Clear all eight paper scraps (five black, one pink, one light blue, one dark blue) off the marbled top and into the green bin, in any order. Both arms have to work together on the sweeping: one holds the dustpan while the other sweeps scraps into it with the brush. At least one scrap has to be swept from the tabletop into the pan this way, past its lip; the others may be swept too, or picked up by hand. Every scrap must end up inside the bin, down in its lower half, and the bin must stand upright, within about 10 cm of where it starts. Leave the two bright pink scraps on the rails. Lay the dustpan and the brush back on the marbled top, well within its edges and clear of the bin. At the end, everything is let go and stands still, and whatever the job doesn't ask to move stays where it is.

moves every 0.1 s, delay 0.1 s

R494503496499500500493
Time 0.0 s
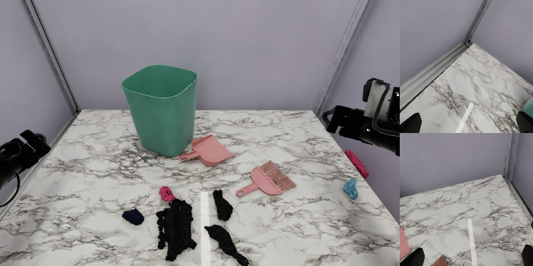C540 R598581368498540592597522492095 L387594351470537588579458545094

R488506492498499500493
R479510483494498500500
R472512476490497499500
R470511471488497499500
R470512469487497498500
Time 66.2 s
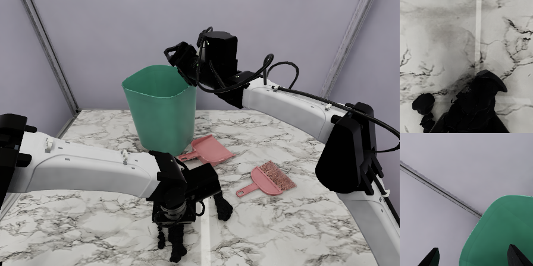C540 R481553404433502574545580539065 L486634326496595531600504503038

R532459469494502499500 L503432507503504494490
R530478471491502497500 L503428510504505493490
R522490481492502497500 L503439509504505493490
R520496480491502496500 L501441514505507493490
R521496478491502496500 L499442517506508493490
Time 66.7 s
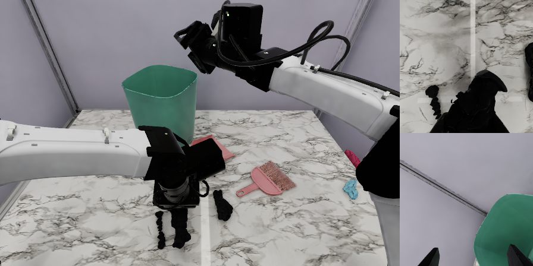C540 R489541395433507574547582534065 L488619328500594533600500500038

R525496472490502495500 L500436521508510492490
R522487476494502497500 L502442517508508491490
R523483474495502498500 L501439518509509490490
R522487472495502498500 L500438520511510490490
R523497469492502496500 L501433525512510490490
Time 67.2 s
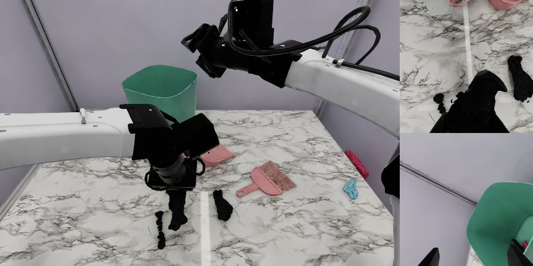C540 R495544389434519573552581526065 L488608334507593537600496493038

R523499468491502496500 L500428528514510488490
R523498468492503496500 L501424529516510487490
R522500467492503496500 L499425527516510488490
R520503465493502495500 L500424528517510487490
R517505465493502495500 L500423530518509486490
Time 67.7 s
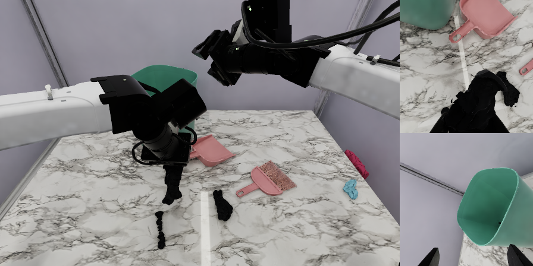C540 R502547380436530571557580517065 L487594343516588545598491484038

R517506466494502495500 L499424529518508486490
R515508467494502495500 L498422529519507486490
R513510468494502495500 L498420528520507485490
R512510469495502495500 L497419528520506485490
R510505477496502496500 L498431519517505487490
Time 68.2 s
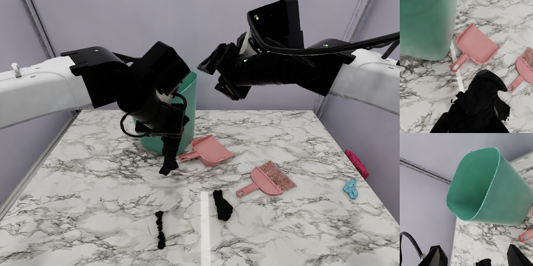C540 R505553370438540568562577511065 L486580354525580555596486477038

R509506477497501496500 L497429520517504487490
R507507477497501496500 L496428520518504486490
R507512473497501495500 L494422525519504485490
R506506477498501496500 L494430520517503486490
R504506478498502496500 L494428520519503486490
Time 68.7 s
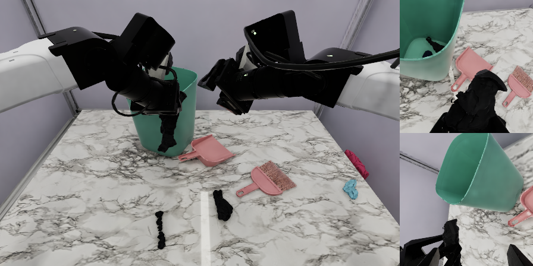C540 R506559363440547565566574509065 L485570361531572562595482474038

R503507479498502496500 L494427520519504487490
R502512476498501495500 L493422524521503486490
R503508481498501495500 L493426520519503487490
R502508482499501495500 L493431522520503487490
R501508482499502495500 L494436523520503488490
